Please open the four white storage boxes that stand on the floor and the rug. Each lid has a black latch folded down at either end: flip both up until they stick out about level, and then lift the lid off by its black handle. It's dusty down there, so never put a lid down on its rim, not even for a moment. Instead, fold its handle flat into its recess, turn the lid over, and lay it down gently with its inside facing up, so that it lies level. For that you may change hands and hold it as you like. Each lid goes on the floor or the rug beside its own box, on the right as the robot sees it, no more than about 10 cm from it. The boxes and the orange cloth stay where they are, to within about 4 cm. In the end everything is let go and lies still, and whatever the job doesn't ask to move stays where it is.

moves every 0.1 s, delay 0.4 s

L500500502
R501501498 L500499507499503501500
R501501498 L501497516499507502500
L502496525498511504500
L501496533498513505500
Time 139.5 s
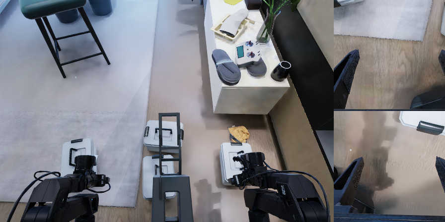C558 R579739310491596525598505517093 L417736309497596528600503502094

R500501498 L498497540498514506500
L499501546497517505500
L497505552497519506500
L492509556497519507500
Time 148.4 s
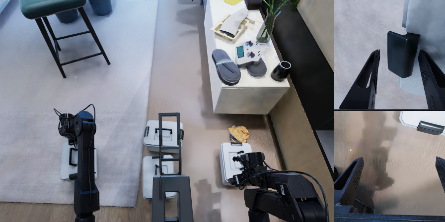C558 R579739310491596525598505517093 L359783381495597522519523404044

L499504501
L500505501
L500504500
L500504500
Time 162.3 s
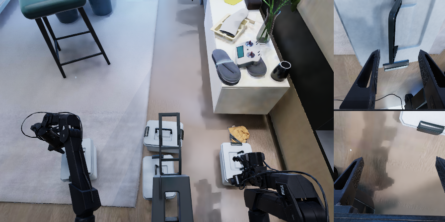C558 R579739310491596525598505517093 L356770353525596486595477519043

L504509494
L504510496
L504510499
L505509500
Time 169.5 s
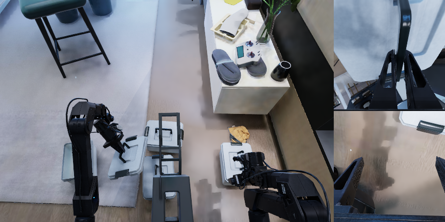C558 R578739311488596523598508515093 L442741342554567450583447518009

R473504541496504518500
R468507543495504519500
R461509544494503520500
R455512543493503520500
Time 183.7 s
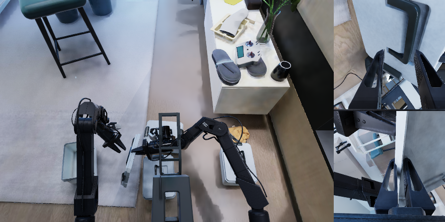C558 R452738342403522493523592469008 L439747346560568458578438510033

L499504498
L498504497500499498500
L498504498500499497500
L498505498
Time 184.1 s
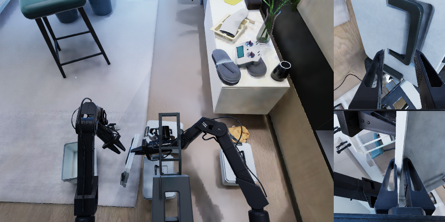C558 R451738342403522493523592469008 L439748346562567459576436510033

L498505498499499498500
L498504499501499497500
L498504498
L498503498500499499500
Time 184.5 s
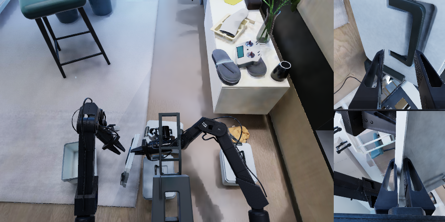C558 R451738342403522493523592469008 L438749345564565459574434510033

L499502499
L499502499
hold
hold
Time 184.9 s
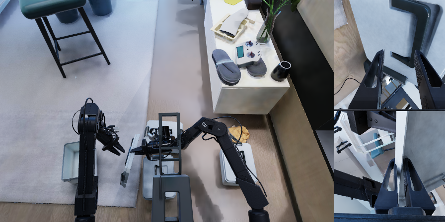C558 R451738342403522493523592469008 L438750345566563460572431510033

hold
hold
hold
hold
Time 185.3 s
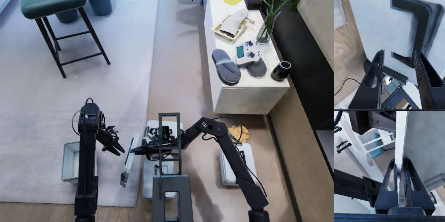C558 R451738342403522493523592469008 L438750344567563460572431511033

L503501498499499500500
L506502497
L508502495498499499500
L508502495
L506501496
L505500498
L505499499
L505499499
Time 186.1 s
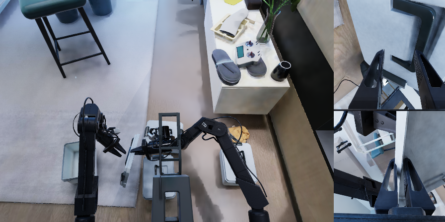C558 R451738342403522493523592469008 L440752343568562460571431514033

L505499499
L505499499
L505499500
L504499500
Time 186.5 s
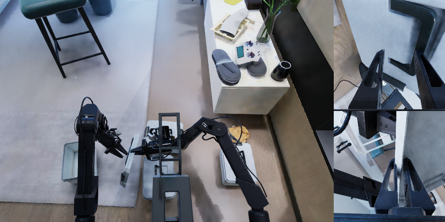C558 R451738342403522493523592469008 L442752342568562460571431514033

L504499500
L503499500
L497497501
L492495502
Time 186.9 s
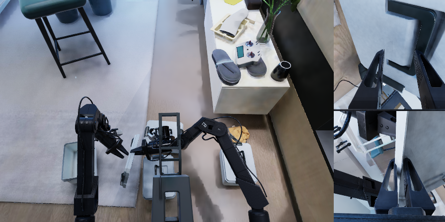C558 R451738342403522493523592469008 L443753342567562460572432514033

L488496503499500503500
L486498503499501506500
L485498502501503509500
R501502501 L485498501501504511500
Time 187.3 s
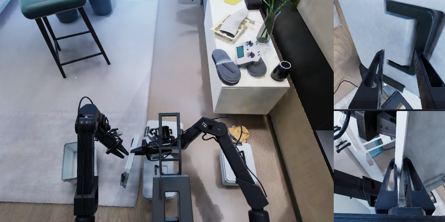C558 R451738341403521492523592469008 L442752342568561460571430513033

L491497502501503507500
L493498502502502507500
L490499501501503509500
L491497501502503507500
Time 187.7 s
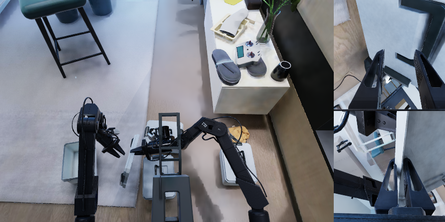C558 R451738342403521492523592469008 L436752342560568457578438511033

L492497501501502506500
L492498501501502507500
L492498502501503507500
L494498502502503506500
